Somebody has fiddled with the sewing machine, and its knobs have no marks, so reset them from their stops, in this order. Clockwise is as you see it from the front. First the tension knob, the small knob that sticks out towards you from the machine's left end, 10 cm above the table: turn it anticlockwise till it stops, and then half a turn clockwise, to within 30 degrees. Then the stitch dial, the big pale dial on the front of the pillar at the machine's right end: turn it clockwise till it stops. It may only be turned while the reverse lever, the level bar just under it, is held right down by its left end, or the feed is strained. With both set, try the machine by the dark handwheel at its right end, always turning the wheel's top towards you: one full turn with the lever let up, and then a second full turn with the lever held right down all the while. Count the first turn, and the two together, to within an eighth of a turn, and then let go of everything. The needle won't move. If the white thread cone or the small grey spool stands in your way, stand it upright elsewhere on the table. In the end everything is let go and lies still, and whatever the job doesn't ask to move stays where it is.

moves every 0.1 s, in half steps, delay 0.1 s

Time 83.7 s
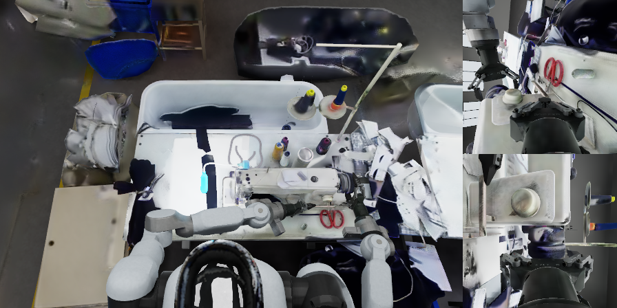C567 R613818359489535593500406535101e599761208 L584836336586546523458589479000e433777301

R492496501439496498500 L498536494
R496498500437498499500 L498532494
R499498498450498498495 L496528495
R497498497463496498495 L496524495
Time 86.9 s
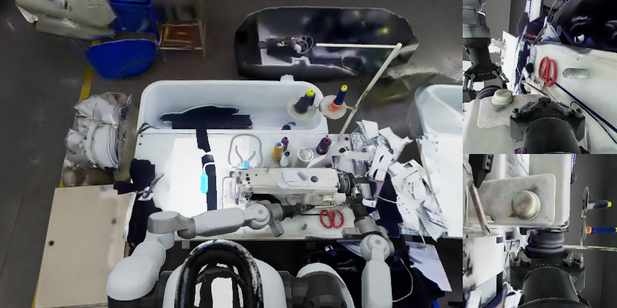C567 R612816360488522597497403522076e596764208 L584842336586545523459589479000e435778300

R502506499535502501500 L498512494
R502506499535502501500 L498512494
R502506499535502501500 L498512494
R502506499531500503500 L498512494
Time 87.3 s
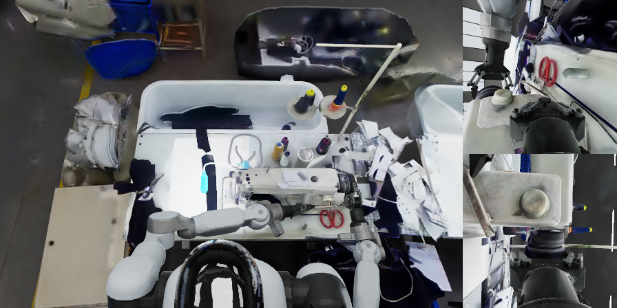C567 R612814360488494599497400494076e591771214 L584842336586545523459589479000e435778300

R503504501529500502500 L498512494
R502504499522502502500 L498512494
R502504499518502502500 L498512494
R502504499513500499500 L498512494
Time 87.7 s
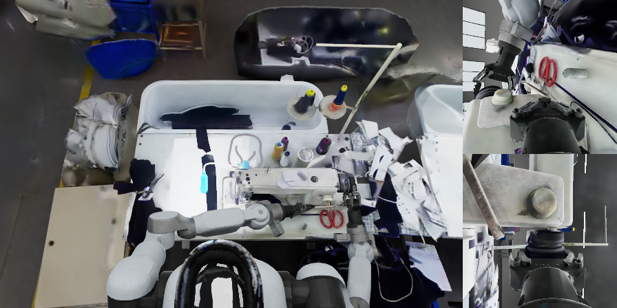C567 R612812360488473596498404473076e589777223 L584842336586545523459589479000e435778300

R502504499508500499500 L498512494
R502502499503500501526 L498512494
R501500497500502500526 L498512494
R499498498483502500519 L498512494
